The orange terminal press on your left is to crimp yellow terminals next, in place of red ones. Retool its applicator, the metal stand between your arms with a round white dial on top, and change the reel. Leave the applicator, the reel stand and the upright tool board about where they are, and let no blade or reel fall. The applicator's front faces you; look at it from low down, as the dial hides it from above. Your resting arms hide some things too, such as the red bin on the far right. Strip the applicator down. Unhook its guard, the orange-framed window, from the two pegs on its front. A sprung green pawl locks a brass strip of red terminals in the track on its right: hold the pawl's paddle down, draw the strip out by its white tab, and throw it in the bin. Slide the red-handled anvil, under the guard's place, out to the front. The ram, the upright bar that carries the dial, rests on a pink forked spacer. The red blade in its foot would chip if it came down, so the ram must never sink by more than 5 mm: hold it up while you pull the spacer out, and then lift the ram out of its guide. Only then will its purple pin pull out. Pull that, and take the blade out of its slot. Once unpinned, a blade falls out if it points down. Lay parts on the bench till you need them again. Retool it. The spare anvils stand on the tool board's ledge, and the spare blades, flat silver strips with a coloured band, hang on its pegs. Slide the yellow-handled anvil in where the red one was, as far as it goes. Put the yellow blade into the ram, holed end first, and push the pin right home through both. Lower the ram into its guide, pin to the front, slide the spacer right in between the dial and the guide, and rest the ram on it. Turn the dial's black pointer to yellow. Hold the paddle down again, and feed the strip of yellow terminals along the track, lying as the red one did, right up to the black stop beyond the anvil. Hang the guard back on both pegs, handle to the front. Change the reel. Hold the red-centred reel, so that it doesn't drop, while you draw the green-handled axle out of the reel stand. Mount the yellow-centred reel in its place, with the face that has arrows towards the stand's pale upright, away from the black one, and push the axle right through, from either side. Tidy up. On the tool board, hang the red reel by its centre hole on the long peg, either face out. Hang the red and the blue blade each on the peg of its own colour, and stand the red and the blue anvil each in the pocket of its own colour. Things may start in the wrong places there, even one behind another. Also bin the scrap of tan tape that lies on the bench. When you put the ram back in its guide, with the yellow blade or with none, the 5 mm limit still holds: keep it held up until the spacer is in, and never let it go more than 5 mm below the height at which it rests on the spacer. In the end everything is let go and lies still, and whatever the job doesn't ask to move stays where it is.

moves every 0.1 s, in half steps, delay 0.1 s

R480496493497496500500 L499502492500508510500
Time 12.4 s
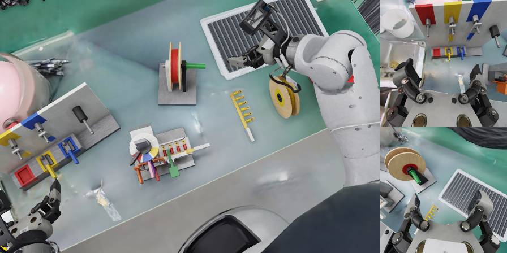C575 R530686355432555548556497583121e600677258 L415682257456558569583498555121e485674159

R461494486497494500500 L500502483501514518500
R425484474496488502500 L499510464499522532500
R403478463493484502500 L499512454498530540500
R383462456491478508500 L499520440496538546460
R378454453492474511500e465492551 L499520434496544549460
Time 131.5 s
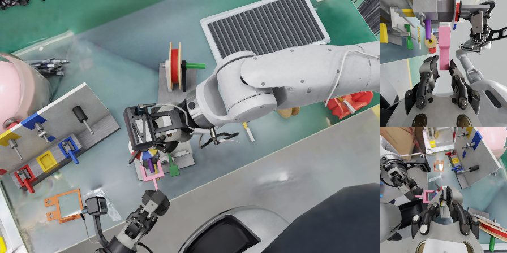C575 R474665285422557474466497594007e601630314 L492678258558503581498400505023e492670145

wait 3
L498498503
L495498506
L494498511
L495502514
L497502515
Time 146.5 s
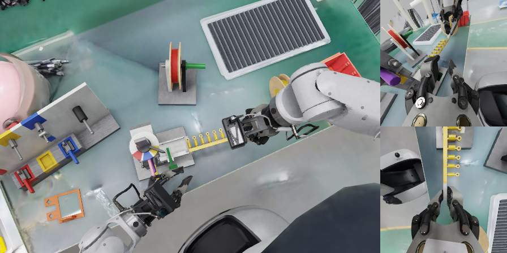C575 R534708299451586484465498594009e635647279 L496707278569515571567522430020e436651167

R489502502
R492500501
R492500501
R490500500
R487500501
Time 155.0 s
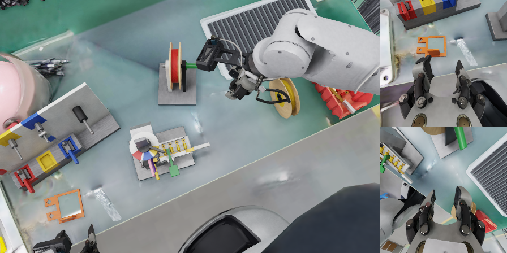C575 R530691325470595504542510590047e621637301 L429721238479556580596496528054e433627133

R615502525481568471500 L468488506
R620510516480564470500e541430498 L482488507
R613514509481554471500 L495492504
R602510510486546475500 L496494505
R575506503490534480500 L496494505
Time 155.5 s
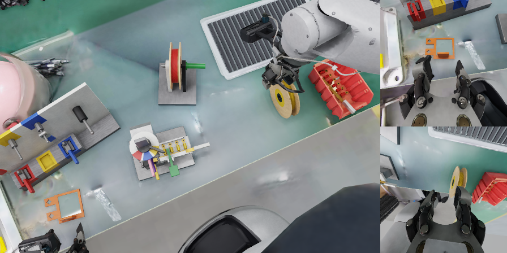C575 R555692328494600497584507553047e628625301 L424720238478559577595496530054e432625133

R558504503492526484500 L496494505
R528498506498514493500 L496494505
R510496507 L496494505
L498494503
L498496503
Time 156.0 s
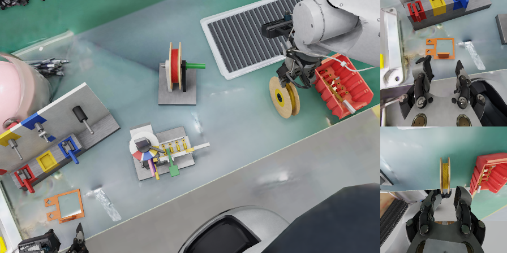C575 R564693328502600493592501539047e631619300 L424720238478559577595496530054e432625133

L499496502
L499496502
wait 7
R502514497
R503528492
R506540489 L494510515
R504544491 L486520529
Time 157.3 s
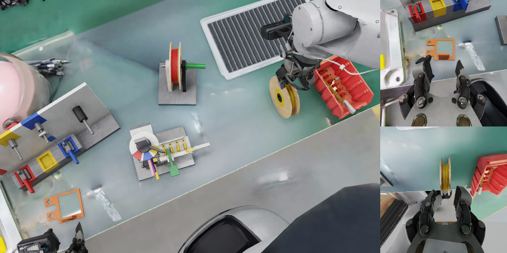C575 R564696328501600493592502539047e631619300 L423720239478559578595496530054e432626134

R503540492 L487526538
R500536493 L490526537
R501522496500498500460 L496516522502500501460
R500512497500498500460 L501508508502500501460
R500504497500498500465 L503506500500500500460
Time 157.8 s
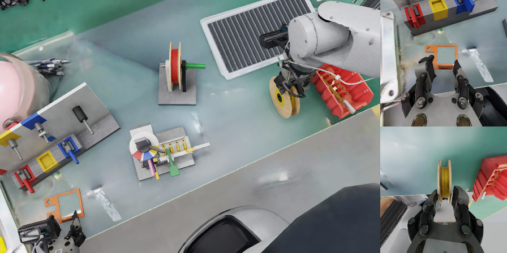C575 R564703327501600493592501539032e631621300 L420724246477558578595497530038e433633138

R500504497500498500473 L504506498498500499468
R500504497500498500473 L502506497498500499468
R500504497500500500473 L502506497498500499468
L502506497
L504506498
L504506498
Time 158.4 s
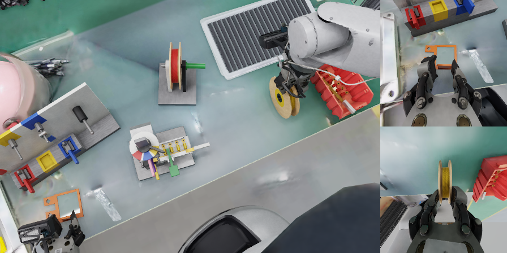C575 R564703327501600494592501539028e631621300 L420724246477557579595497530033e433632138

L502506497
L502506497
L502506497
L502506497
L502506497
L502506497
R501484498 L504488498
R500466497 L504472498
R489460504502492501490 L507462500502504507490
R481464509503486502490 L509460504506508512490
R451478506503472502490 L532468504515514521490
R425488504505460504490 L549476504520520530490
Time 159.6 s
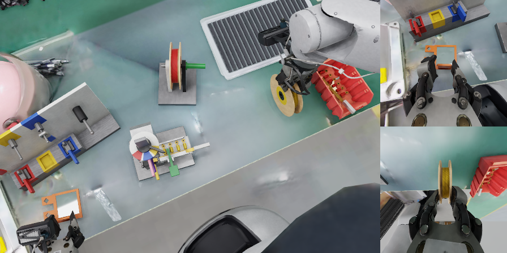C575 R563697327503600494589501546028e630620301 L421717246476554581596502527033e433630136

R395500497504442508490 L577490500522528541490
R381502499507430510490 L589492504526534549490
R384504492507424510490 L594500500525538551490
R396506486507424508490 L587500500522538551490
R418504477505426506490e447500525 L577498500520542550490
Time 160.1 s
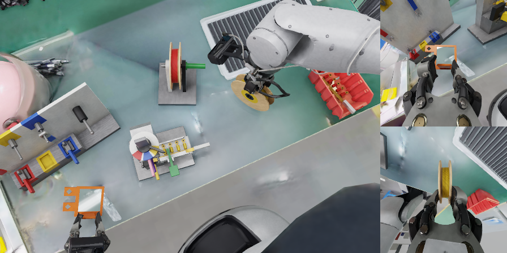C575 R541697326499600499550502587028e615626310 L437713249485526595592540504033e435635136

R430500473505426506490e459490519 L572494501519544551490
R453494470505424506490 L560488502519544551490
R466492465507424508490 L561484505520546550490e502512511
R486490458506426505490 L554480508522548548490e499510512
R500486453506426502490 L548478508523548547490
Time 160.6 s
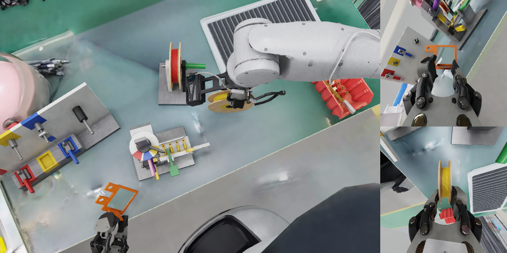C575 R530697320494600501484498599028e608625313 L452708252518509598561577482033e436639139

R514484451506426499490e518472499 L549474514527546547490
R522480447505426496490e520468500 L553472519531544545490
R524482453506430492490 L554474525532538538490
R520486455508434489490 L547478530529532534490
R506502465507446488490 L536484536524524528490
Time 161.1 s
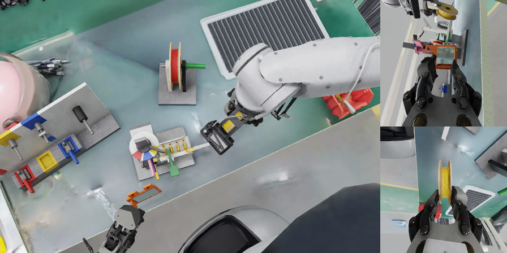C575 R535693310497600502427497568028e610620313 L466700258552500585519598488033e435642146

R491514471504454488490 L524486538521518523490
R489530484503470492490e462490514 L507490538513512512490
R490540493502484497490e472488511 L496492539506506505490
R497540500502492497490 L493496527e509516512
R497538500 L499496512e511512498
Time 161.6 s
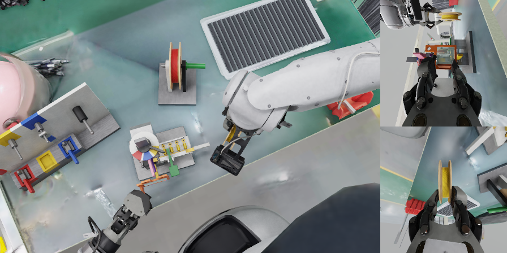C575 R534699306504600505411501545028e605620315 L470697267562498579505600498033e435647153

R498524496
R499510494e495492504
R498502496e496490502
hold
hold
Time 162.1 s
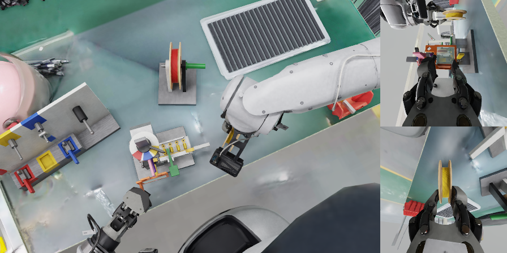C575 R534703306505600505410502544028e603620316 L469697268562498579505600499033e436648153

hold
L500500503
L500502507500500497490
L496502512
L494500515
L493498517
L494498515
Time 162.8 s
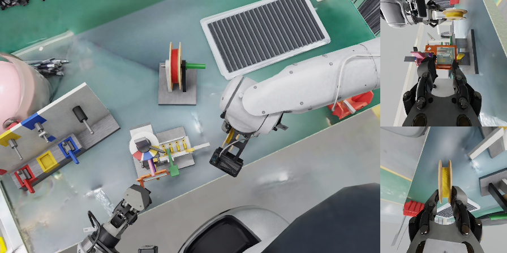C575 R534703306504600505410502544028e603620316 L469698270562498579506600498033e436649155

L494498515
L495498514
L494498511
L496498509
L496498509
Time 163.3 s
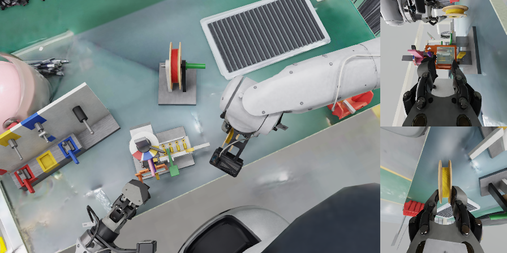C575 R534703306504600505410502544028e603620316 L468698273562498579506600498033e437650157

L494496511
L494498511
L495498514e506508505
L494498515
L494498515
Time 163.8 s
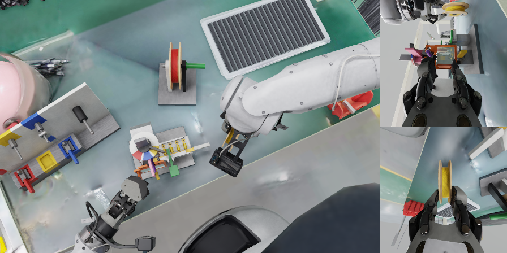C575 R534703306504600505410502544028e603620316 L468698275562498578506600498033e437651159

L496500509
L498496506
L498498503
L498498503
L498498503
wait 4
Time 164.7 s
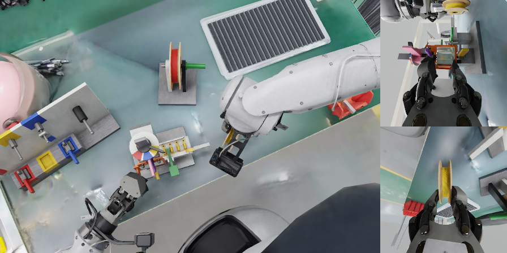C575 R534703306504600505410502544028e603620316 L467698277562498579506600498033e438652160

hold
R500502500500500500521 L500502500
R500502500500500500521 L500506500
R501500498500500500518 L500504500500500500523
Re494472505 L502502501500500500523
R500482497e494460508 L503500500500500500520
R502462501 L501500498500500500505
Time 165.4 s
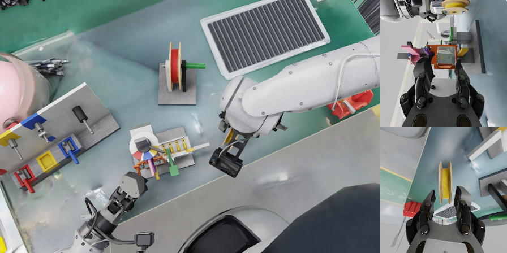C575 R534703305504600505410501544047e603617316 L467698277562497579506600499052e438652160

R498444499500502500500 L487502483
R500438497 L477502468
R495446514500512507500e514454498 L467504461497498500500
R494462525499520512500e522458494 L467502461
R494480558499534514500 L467486478494490491500
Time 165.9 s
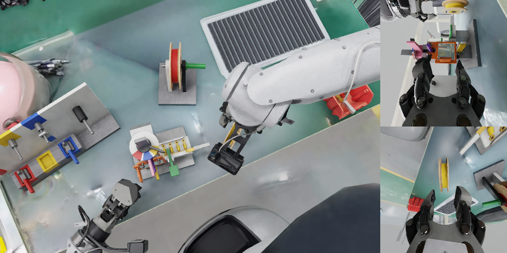C575 R533691306501600504412499548047e604609317 L462698272561498579506600498054e437650157

R489494582496546519500 L465472497490482483500
R491512607488552523487 L462446524487474471500
R492526618483550527487 L455428544484468464500
R496536616476544529491 L459414562484468461500
R494538605471538533500 L463410570484470461500
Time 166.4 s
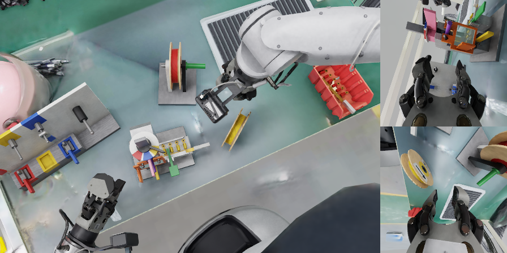C575 R528692327480598496437490577036e612609314 L451688276542495591531595491054e435646151

R493532587470536540500 L471410576486472462500e500502503
R491526570471536546500 L475414578486472462500e503510512
R488516543473536550500 L483420580486474462500
R484510528475536554500 L492426581483478465500
R483504510480534555500 L500428584482478464500
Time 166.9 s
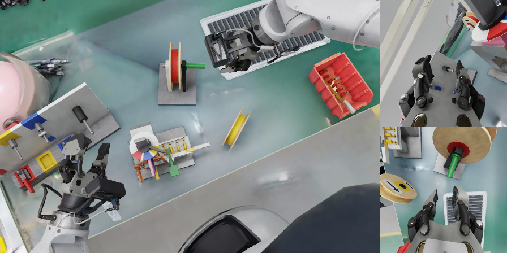C575 R519695343438577486467491594035e618614311 L443672294516501599564576489054e434647155

R487504501484532553500 L506432586480478463500
R489502487487526545500 L519442586477480463500
R490504483488522536500 L526450586475480467500
R493504482491516526500 L541466580472482467500
R496506485493510520500 L548478573471484469500
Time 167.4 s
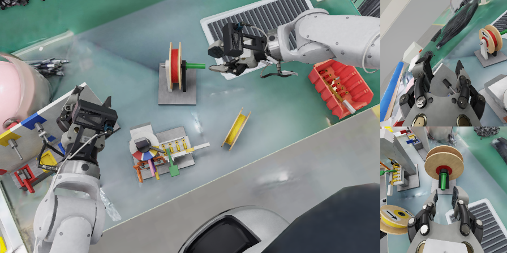C575 R511692343409542498494493600035e623618307 L447662313498523597587548490054e438653175

R502508491496506509500 L558500563467484468500e549516616
R506512495 L569512558464484468500e558510617
R502508497 L583530549461484469500
R504506498 L589540541459484472500
R504506498 L597554530459486475500
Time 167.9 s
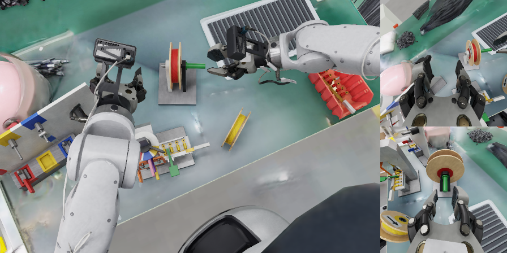C575 R511692341407536500498495600035e624620306 L465666324494555584598519494054e450655203

R504506498 L598558522459488478500
R504506498 L585558513464492481500
R504506498 L573552509471492486500
R504506498 L551542505477492491500
R503504500 L540530502482496494500
